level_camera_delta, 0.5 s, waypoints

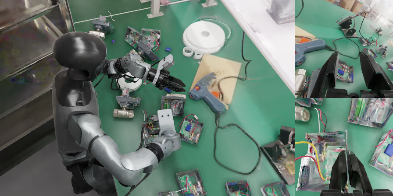R 53 914 505, -11 74 67, 99 3 13, 2. L 121 789 605, 92 25 -30, -16 -46 -88, 34. Camera 972, 0 82 58, 100 0 0

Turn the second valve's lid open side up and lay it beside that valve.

R500504500501499499498 L493563579547545520499
